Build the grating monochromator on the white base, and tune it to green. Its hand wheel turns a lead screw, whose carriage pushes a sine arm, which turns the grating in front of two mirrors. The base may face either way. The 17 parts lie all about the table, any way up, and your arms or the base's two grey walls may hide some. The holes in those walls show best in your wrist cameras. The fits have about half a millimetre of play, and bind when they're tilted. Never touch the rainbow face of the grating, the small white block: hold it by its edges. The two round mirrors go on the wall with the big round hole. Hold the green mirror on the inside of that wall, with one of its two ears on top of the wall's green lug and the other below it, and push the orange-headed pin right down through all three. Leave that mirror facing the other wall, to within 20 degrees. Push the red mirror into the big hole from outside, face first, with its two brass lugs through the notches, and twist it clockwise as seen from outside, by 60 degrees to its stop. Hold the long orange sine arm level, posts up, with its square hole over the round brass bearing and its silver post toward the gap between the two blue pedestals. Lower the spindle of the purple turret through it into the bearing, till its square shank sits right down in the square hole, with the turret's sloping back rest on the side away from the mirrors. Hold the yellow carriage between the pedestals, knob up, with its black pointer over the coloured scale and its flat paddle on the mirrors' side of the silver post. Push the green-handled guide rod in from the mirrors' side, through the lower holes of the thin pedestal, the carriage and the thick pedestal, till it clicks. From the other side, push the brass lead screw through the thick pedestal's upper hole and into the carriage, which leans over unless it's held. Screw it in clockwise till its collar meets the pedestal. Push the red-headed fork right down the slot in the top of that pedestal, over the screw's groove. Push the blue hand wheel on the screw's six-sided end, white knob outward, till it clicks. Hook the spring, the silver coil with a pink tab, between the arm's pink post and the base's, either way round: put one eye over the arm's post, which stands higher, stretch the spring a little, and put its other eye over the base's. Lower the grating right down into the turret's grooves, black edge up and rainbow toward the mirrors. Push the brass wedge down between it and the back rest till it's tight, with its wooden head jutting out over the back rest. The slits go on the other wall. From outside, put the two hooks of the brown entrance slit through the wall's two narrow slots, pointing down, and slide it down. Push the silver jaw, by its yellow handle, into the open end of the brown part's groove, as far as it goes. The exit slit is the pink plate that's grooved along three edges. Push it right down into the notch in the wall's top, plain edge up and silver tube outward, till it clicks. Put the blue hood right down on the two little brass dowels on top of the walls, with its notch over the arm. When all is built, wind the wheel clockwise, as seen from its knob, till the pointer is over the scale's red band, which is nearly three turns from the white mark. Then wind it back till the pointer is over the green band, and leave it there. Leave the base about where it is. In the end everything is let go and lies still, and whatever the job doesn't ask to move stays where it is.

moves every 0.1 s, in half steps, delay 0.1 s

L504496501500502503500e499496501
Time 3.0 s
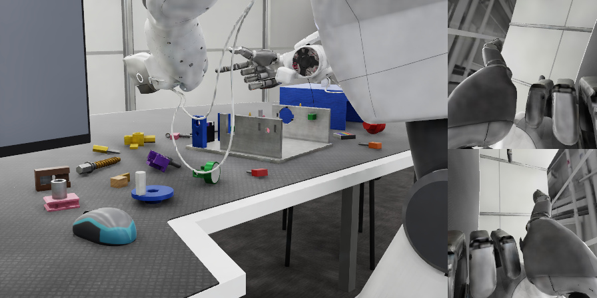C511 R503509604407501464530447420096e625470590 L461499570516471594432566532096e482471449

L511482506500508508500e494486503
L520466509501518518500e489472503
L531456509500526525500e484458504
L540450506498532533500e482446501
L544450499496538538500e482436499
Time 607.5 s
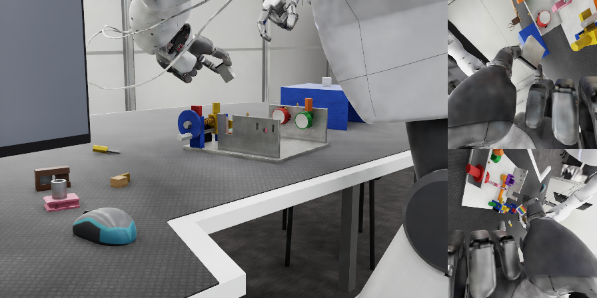C511 R534489600507575434572451451056e628431593 L500511560581551529449537578037e481468446

hold
hold
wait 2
L514506500499502501490e503506500
L551518495496508504490e510524499
L591530483491514508490e520546492
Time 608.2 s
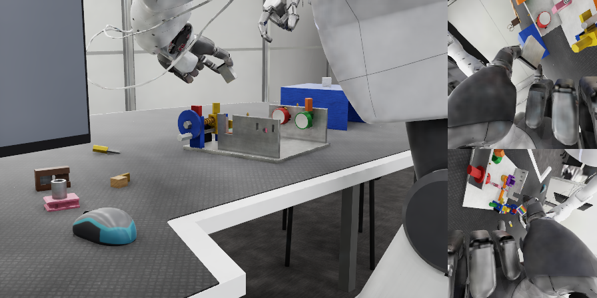C511 R535490600507575434572451451056e628431593 L502512560581552527450537578037e482469446

L609530476491516514490e530562487
L603522476494512520490e537568480
L584512476500506523490e541566476
L555502479503500523490e541558473
L530496485503494520490e537544478
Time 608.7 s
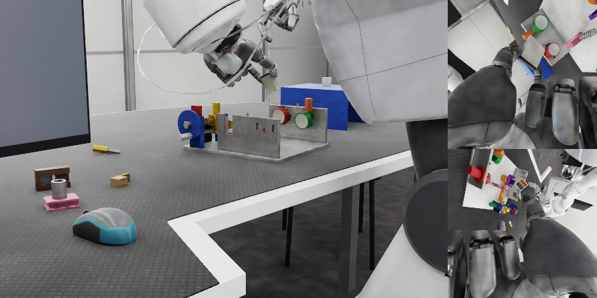C511 R535490600507575434572451451056e628431593 L526517554573567518452531582037e489484442

L513494490501494513490e523526486
L504498496e509510494
hold
hold
hold
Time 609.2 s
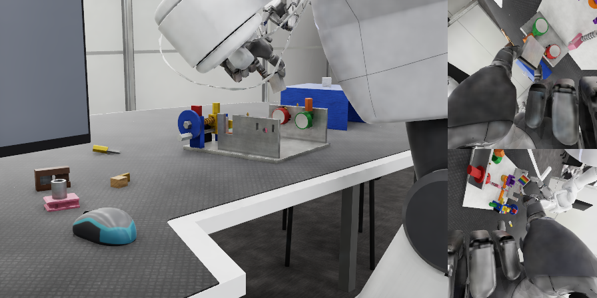C511 R535490600507575434572451451056e628431593 L529516552567572520447527581037e494490438

hold
L501506499e504504499
L501518496501496507490e516518490
L501532493504490516490e533532479
L499540490506482520490e547540470
L493540484506478523490e558544462
L485538479504474524490e565542458
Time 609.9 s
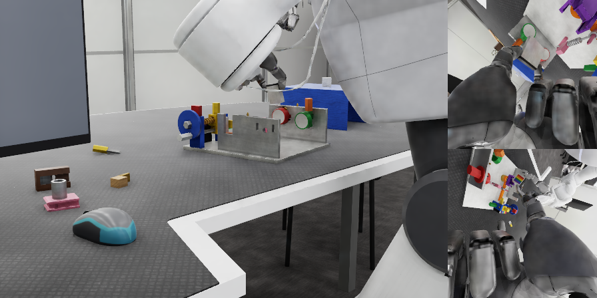C511 R535490600507575434572451451056e628431593 L528523550554579528436517575037e502496434

L477532474504472524490e565534455
L475524472504474521490e560526458
L477516474503480517490e548516466
L486508483501488510490e530508479
L496502493e511504492
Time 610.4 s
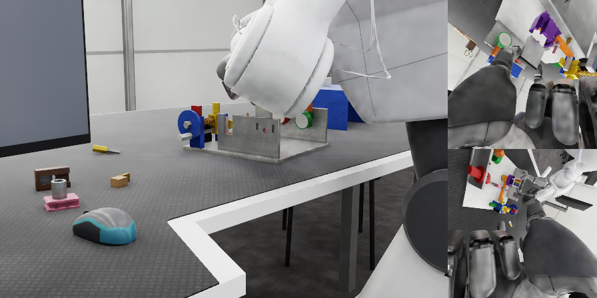C511 R535490600507575434572451451056e628431593 L523530544530586540420500560037e516503424

hold
hold
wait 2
L499502501497496500490
L499506504497494500490
L501508504497494500490e538520510
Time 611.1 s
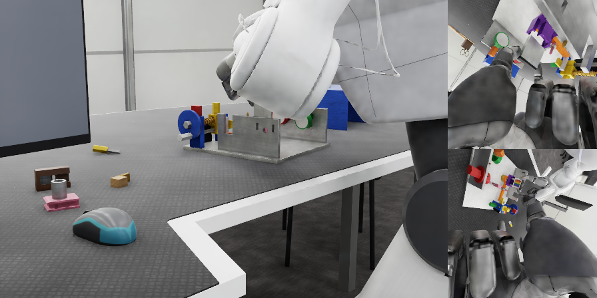C511 R535490600507575434572451451056e628431593 L522531544529587540418500558037e518504424

L500506503497494500490e545522509
L503504500
hold
hold
hold
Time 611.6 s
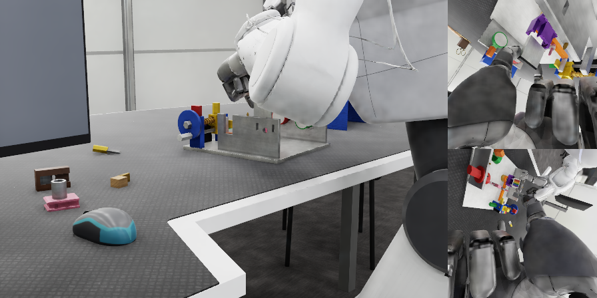C511 R535490600507575434572451451056e628431593 L522532544527587540417500556037e524507425

L500502500497500500490
L500504500494498500490
L500504500e524510507
L503506500e530510504
L503508500
L500508500
